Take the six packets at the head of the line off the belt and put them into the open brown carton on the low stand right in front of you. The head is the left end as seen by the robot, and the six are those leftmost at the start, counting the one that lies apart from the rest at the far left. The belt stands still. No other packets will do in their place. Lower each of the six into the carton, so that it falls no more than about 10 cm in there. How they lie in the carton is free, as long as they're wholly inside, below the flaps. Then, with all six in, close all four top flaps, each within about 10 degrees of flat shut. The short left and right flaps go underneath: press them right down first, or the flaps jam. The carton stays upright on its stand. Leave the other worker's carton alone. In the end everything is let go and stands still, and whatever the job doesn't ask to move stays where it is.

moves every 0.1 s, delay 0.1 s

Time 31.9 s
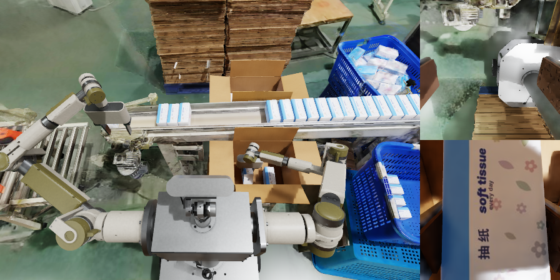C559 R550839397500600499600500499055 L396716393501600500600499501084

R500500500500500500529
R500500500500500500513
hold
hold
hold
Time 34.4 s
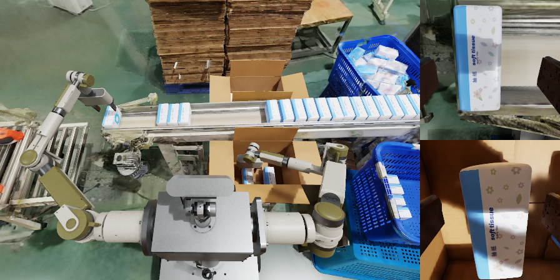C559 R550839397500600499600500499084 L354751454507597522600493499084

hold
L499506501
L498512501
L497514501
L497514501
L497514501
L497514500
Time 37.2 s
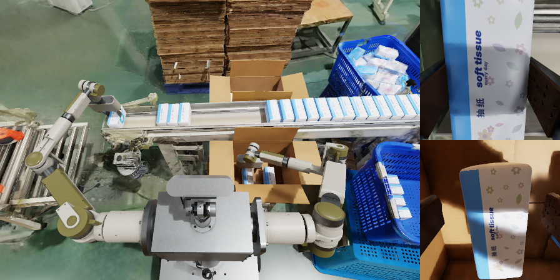C559 R550839397500600499600500499084 L360765455507597522600493499055

L514499501
L511499501
L511499500
L513499500
L514499500
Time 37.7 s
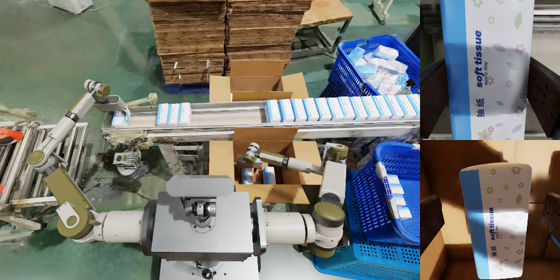C559 R550839397500600499600500499084 L367765455507597522600493499055

L514499500
L514499500
L514499500
L514499500
L511499500
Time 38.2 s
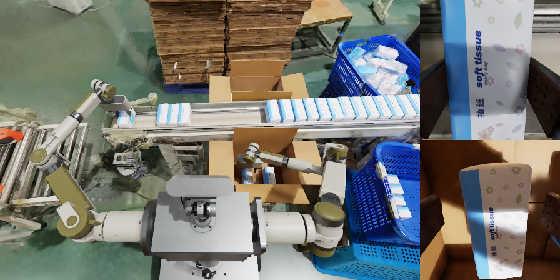C559 R550839397500600499600500499084 L375765455507597522600493499055

L511499501
L513499501
L515499500
L514499500
L515499500
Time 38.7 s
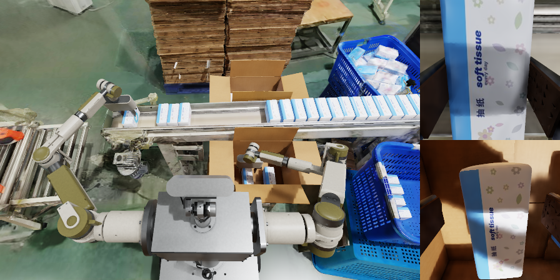C559 R550839397500600499600500499084 L381764455507597522600493499055

L515499500
L514499500
L511499500
L511499501
L513499500
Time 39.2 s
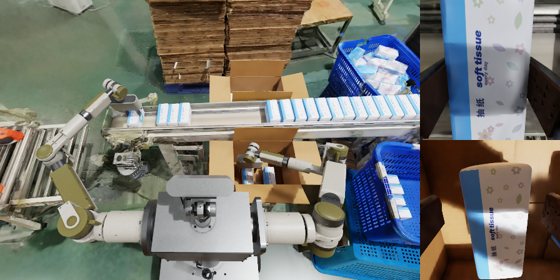C559 R550839397500600499600500499084 L388764455507597522600493499055

L514499500
L514499500
L514499500
L514499500
L515499500
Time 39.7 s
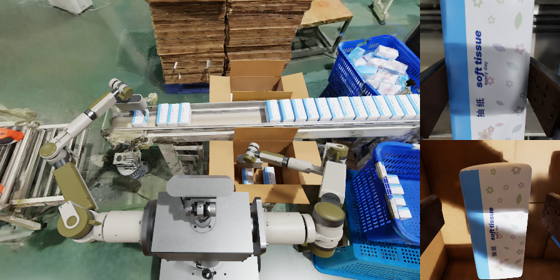C559 R550839397500600499600500499084 L396763455507597522600493499055

L512499500
L511499500
L513499501
L514499501
L514499500
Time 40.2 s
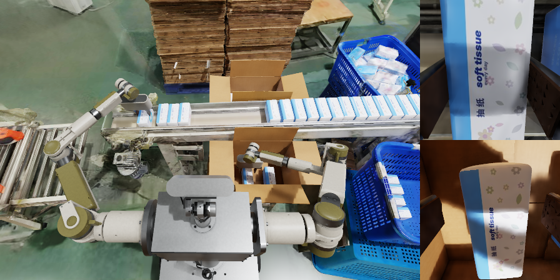C559 R550839397500600499600500499084 L404763454507597522600493499055

L514499500
L514499500
L514499500
L512499500
L512499500
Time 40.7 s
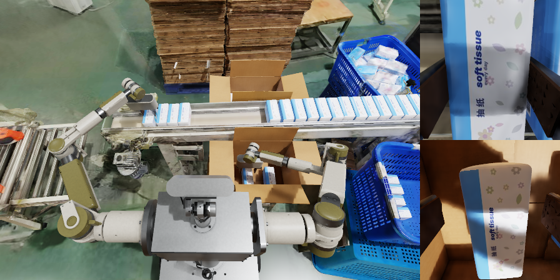C559 R550839397500600499600500499084 L410763454507597522600493498055

L513499500
L514499500
L514499500
L514499500
L514499500
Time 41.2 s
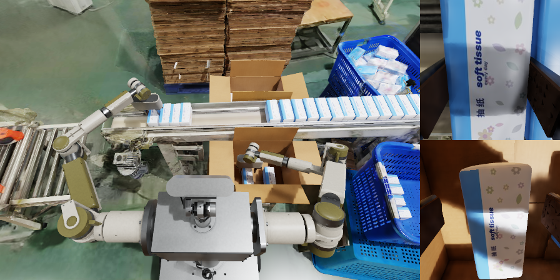C559 R550839397500600499600500499084 L417762454507597522600494499055

L515499500
L512500500
L512499500
L513499500
L514499500
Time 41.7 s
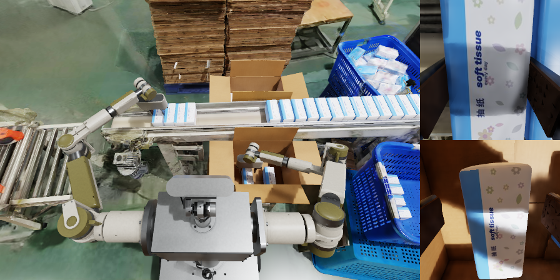C559 R550839397500600499600500499084 L423762454507597522600494499055

L514499501
L515499501
L515499500
L514499500
L511499500
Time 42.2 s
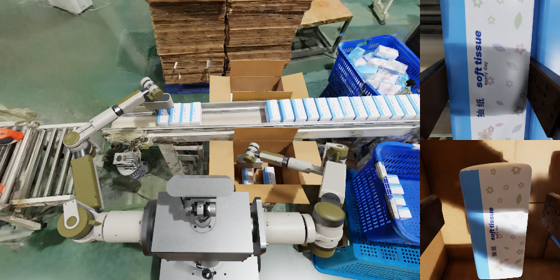C559 R550839397500600499600500499084 L431761454507597522600494499055

L512499500
L514499500
L515499500
L514499500
L514499500
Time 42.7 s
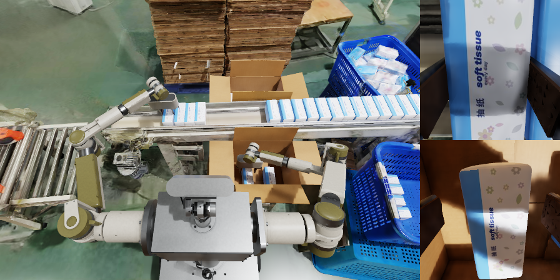C559 R550839397500600499600500499084 L438761454507597522600494499055

L515499500
L515499500
L511499500
L511499499
L514499500
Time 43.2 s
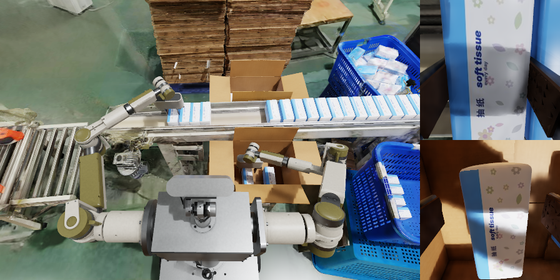C559 R550839397500600499600500499084 L445761454507597522600494499055

L515499500
L514499500
L514499500
L515499500
L515500500
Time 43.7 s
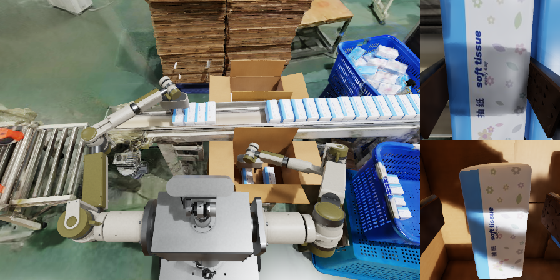C559 R550839397500600499600500499084 L452760454507597522600494499055

L512500499
L511499499
L513499500
L515499500
L515499500
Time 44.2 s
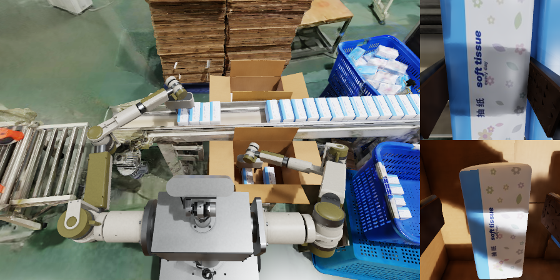C559 R550839397500600499600500499084 L459760454507597522600494499055

L515499500
L514499500
L515499500
L512499500
L512499499
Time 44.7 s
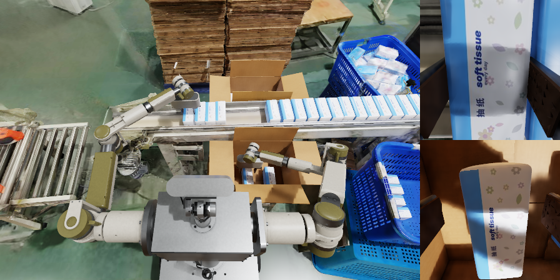C559 R550839397500600499600500499084 L466760454507597522600494499055

L513499499
L515499500
L515499500
L515499499
L515499500
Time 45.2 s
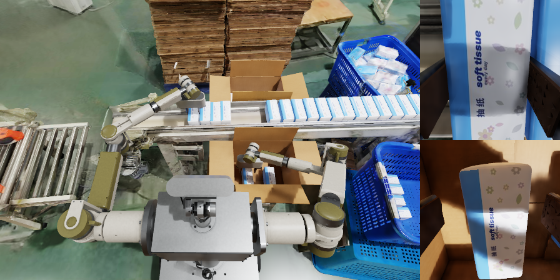C559 R550839397500600499600500499084 L474759453507597522600494499055

L515499500
L512499499
L510501500
L510504500
L510504499
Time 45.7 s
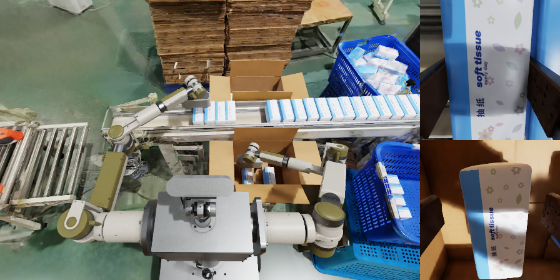C559 R550839397500600499600500499084 L479759454507597522600493499055

L506502500500500500529
L502500500500500500529
L500500499500500500513
hold
hold
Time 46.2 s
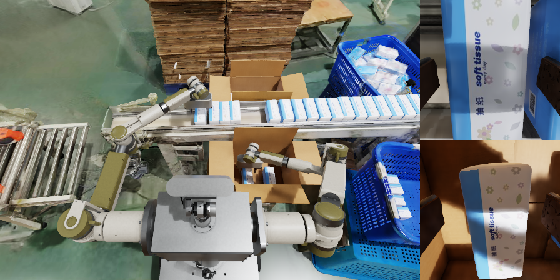C559 R550839397500600499600500499084 L481760453507597522600493499083

hold
L500494500
L499488500
L499486501
L499486501
L500486500
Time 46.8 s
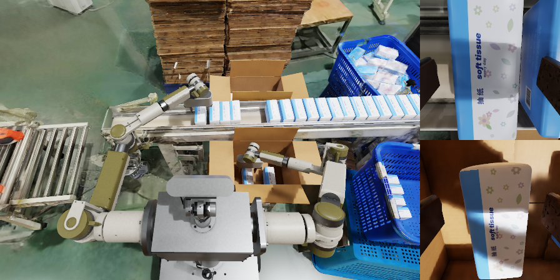C559 R550839397500600499600500499084 L481755453507597522600493499083

L500486500
L500491500
L499497500
hold
hold
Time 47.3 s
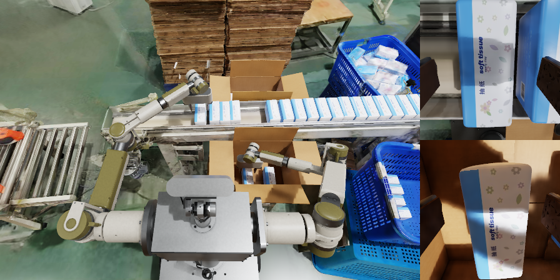C559 R550839397500600499600500499084 L481751453507597522600493499083

hold
L497499501
L486497501499500499500
L471495501498500497500
L457492501498500496500
L447490498498500495500
L439488493497500493500
L434487486497500493500
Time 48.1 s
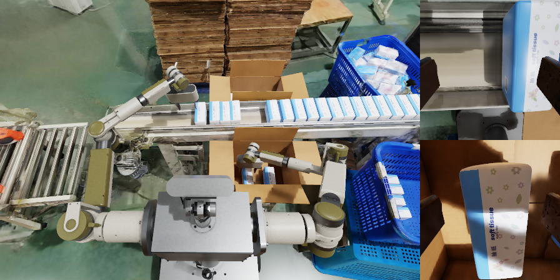C559 R550839397500600499600500499084 L462747452514597518599486498083

L431487479498499493500
L436488470497499492500
L441490466497499492500
L447491464498499493500
L457493463499500494500
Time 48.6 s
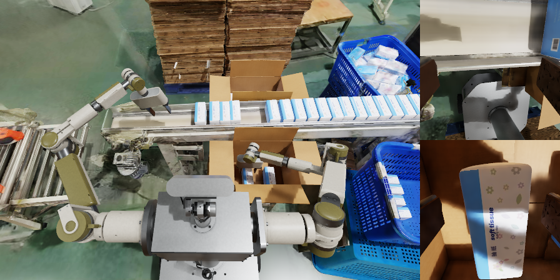C559 R550839397500600499600500499084 L430741438528595512596472499083

L465495467499500494500
L476497474499500496500
L486498485
L495499495
hold
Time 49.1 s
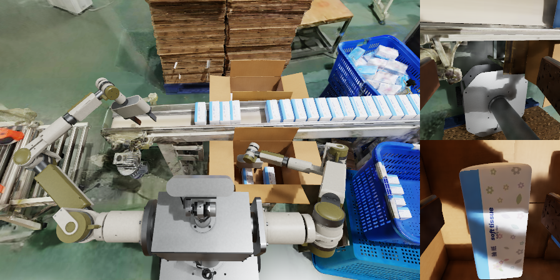C559 R550839397500600499600500499084 L416739425534593511594466499083

hold
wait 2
R504490500
R513462501498501499500
R522432498495503498500
R528414493494503497500
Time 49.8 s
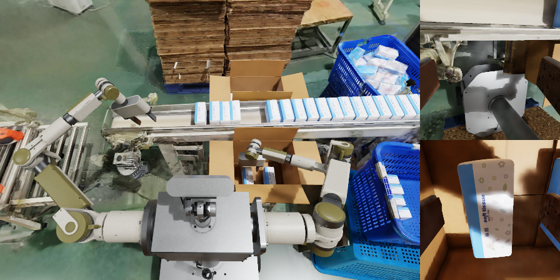C559 R554828396501600496600499498084 L416739425534593511594466499083

R530410485494502497500
R527422481496501497500
R518451487498500498500
R507481496
R501496501
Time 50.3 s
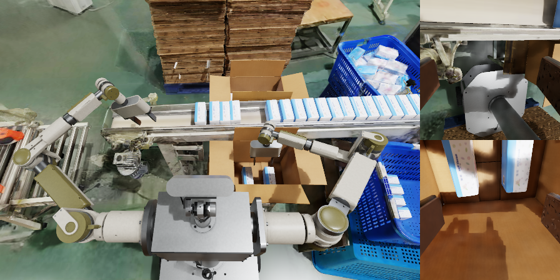C559 R565792388506599487600494496084 L416739424534593511594466499083

hold
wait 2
R492490509503498500500
R472462531511494501500
R449428550520490503500
R435404555526487502500
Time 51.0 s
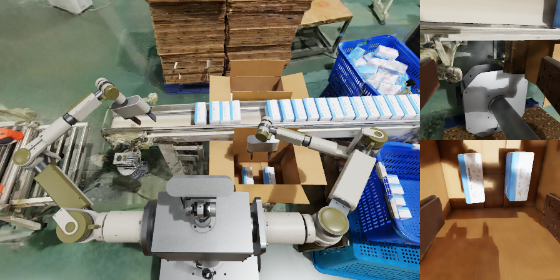C559 R558781397505600498600495501084 L416739424534593511594466499083

R434398545527486501500
R442409529524487500500
R464439515516492499500
R485476504506497500500
R497495501
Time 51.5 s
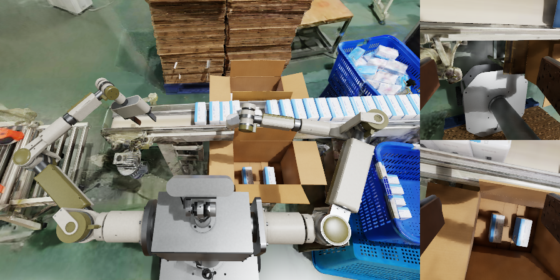C559 R531739414501593537598492519084 L416739424534593511594466499083

hold
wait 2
R499501512501501501500
R497506543504505503500
R500513574508510504500
R509520585509511502500
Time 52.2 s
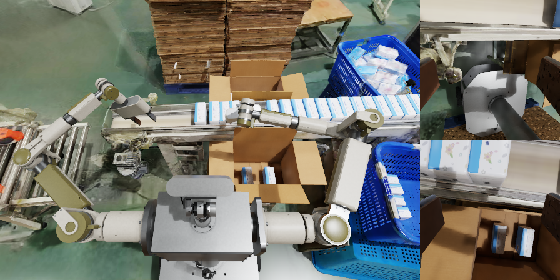C559 R531740428500591542599494513084 L416739424534593511594466499083

R516523574508510500500
R513519546504507500500
R506509517
R500502503
hold
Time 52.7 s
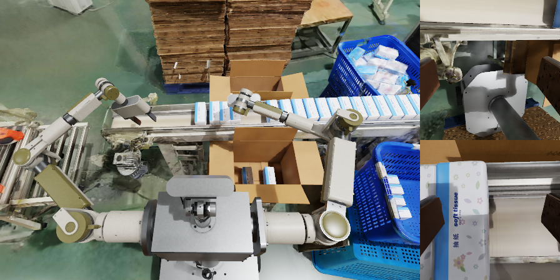C559 R536748454505587549600495499084 L416739424534593511594466499083

hold
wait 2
R500505502
R501511504
R501511503
R500507501
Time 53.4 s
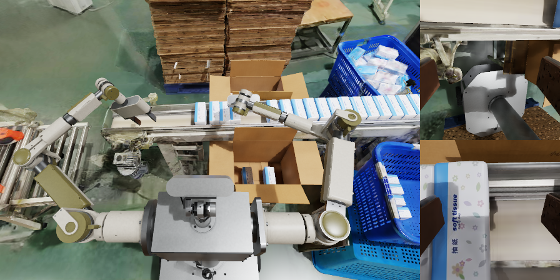C559 R536750455505587550600495500084 L416739424534593511594466499083

R500504500
R500503500
R500503500
R500503500
R500503500
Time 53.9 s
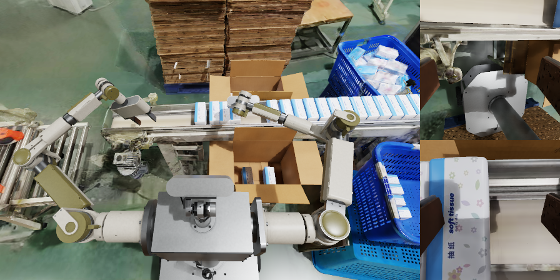C559 R536752455505587550600495500084 L416739424534593511594466499083

R503502500
R505501499
R505501499
R506501500
R506501500
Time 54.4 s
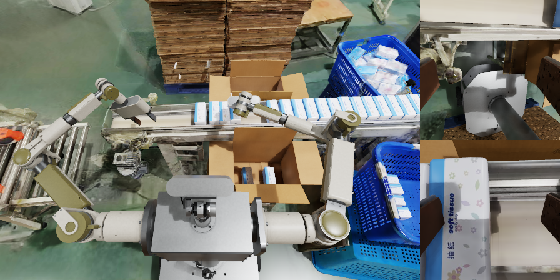C559 R537752455504586551600495500084 L416739424534593511594466499083

R506501499
R506501499
R506501500
R506501500
R506501499
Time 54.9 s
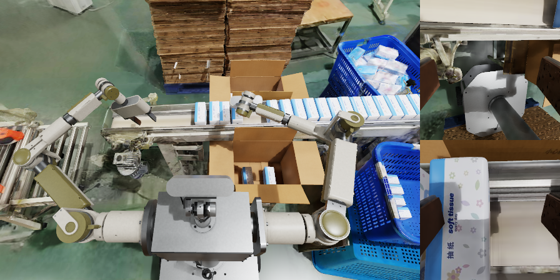C559 R540752456504586551600495500084 L416739424534593511594466499083

R506501499
R507501500
R507501500
R506501499
R506501499
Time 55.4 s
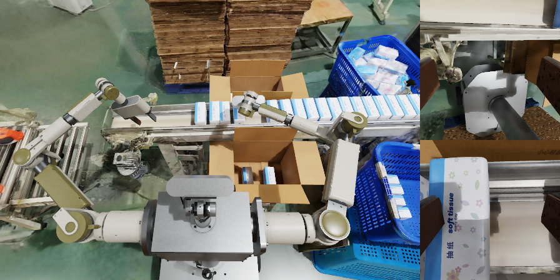C559 R543752455504586551600495500084 L416739424534593511594466499083

R506500500
R504497500
R503494499
R497492500
R492490500
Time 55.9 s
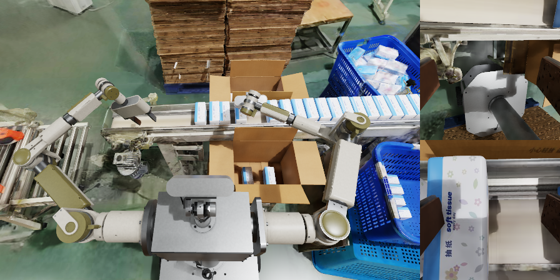C559 R545751455505587549600495500084 L416739424534593511594466499083

R494494500
R494494500
R491492500
R491492501
R495496500
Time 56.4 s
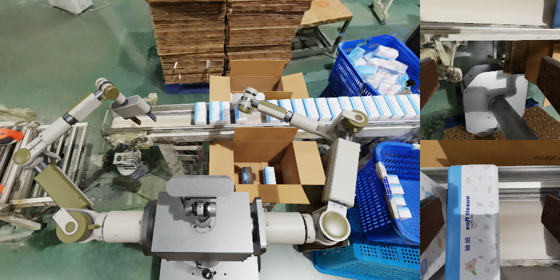C559 R541747455505587549600495500084 L416739424534593511594466499083

hold
hold
hold
R496504498
R492508496
R491509495
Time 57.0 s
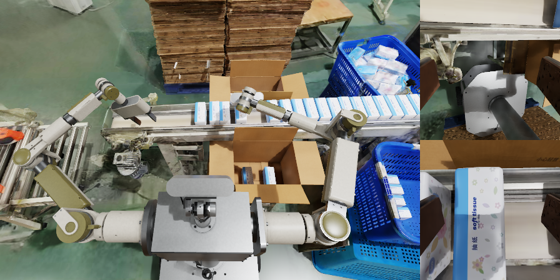C559 R539747455505587550600495500084 L416739424534593511594466499083

R493508496
R497510498
R500513499
R501515499
R501515500
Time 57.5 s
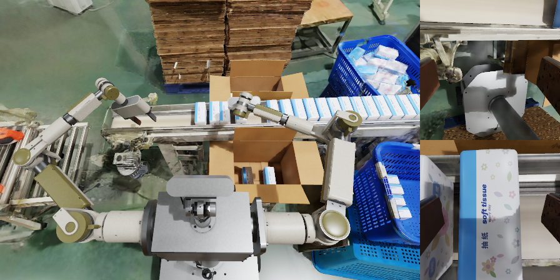C559 R537753453505587550600494500084 L416739424534593511594466499083

R501514500
R501514499
R501514500
R501515500
R501509499
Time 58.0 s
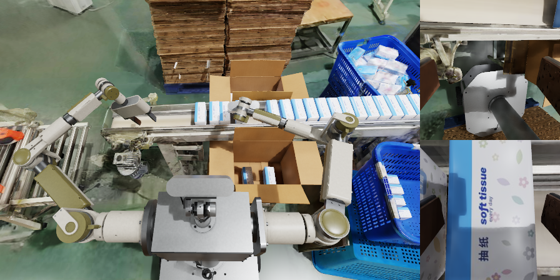C559 R537760453505587550600494500084 L416739424534593511594466499083

R500503499500500500460
R500500500500500500460
R500500500500500500479
R500500501500500500487
R500500500500500499487
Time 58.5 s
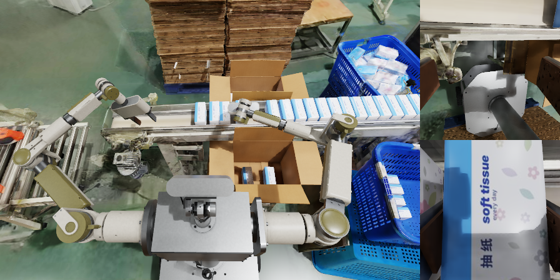C559 R537762453505587549600495500055 L416739424534593511594466499083

R500500500500500500487
R500494500
R499488500
R499485501
R499485501
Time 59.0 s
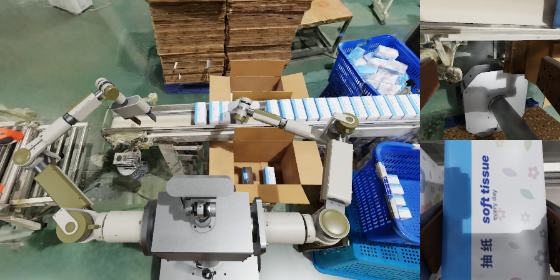C559 R537759453504587549600495500055 L416739424534593511594466499083

R499486500
R499486500
R499486501
R499486501
R500486500
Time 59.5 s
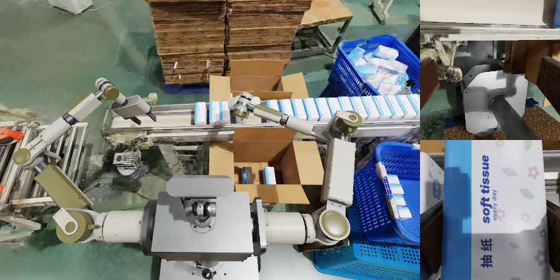C559 R537752453504587549600495500055 L416739424534593511594466499083

R499485500
R499485501
R499486501
R500492500
R500497500
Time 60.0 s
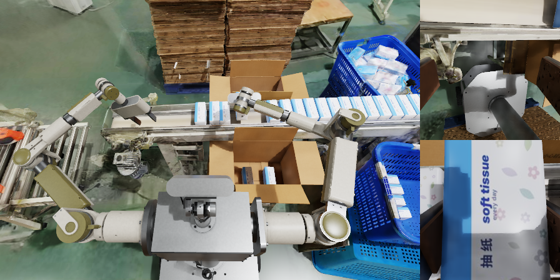C559 R536745453504587549600495500055 L416739424534593511594466499083

hold
hold
R498496494
R492486475498497499490
R488474452495493498490
R489468433493490497490
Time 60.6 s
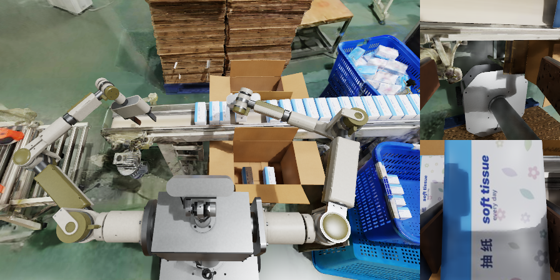C559 R534741445504588547600494504055 L416739424534593511594466499083

R496468421492489495490
R506472417493490492490
R512479424494490491490
R515486439495492491490
R512492463498496494490
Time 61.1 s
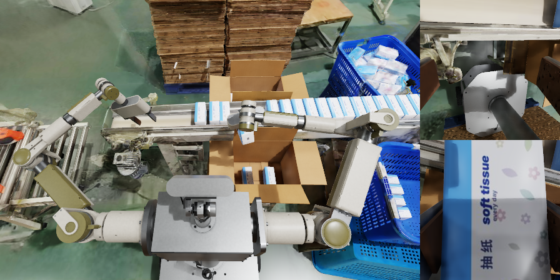C559 R535728404508594534596484524055 L416739424534593511594466499083

R505496487
hold
hold
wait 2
R501507501498500501490
R503528502493502503490
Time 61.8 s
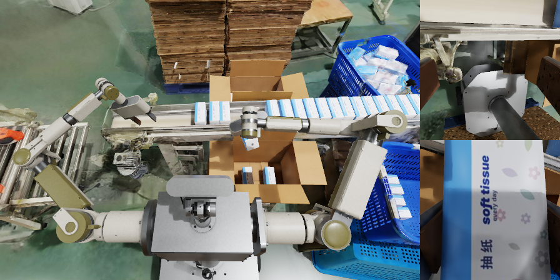C559 R537727397510594533594481526055 L416739424534593511594466499083

R506554500488504504490
R510576495484506505490
R514588487482508505490
R517591480482508504490
R518586474483508503490
